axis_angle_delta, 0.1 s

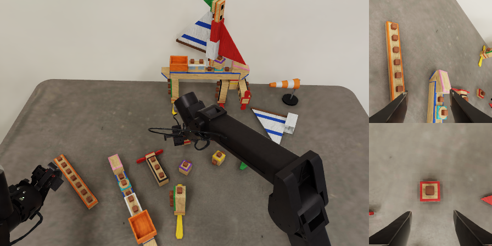R 491 -5 76, 48 13 -87, 24 -97 -1, 44. L 271 321 181, 78 -3 -62, 46 -65 61, 45. Camera 6 11 716, 65 0 -76, 2 -100 1

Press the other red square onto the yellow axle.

right position: 0.5 0.4 -0.8; rotation: -0.59 -0.54 0.60 1.0; gripper: 4.5
left position: 0.0 0.0 0.0; rotation: -0.10 0.99 0.06 0.1; gripper: 4.6
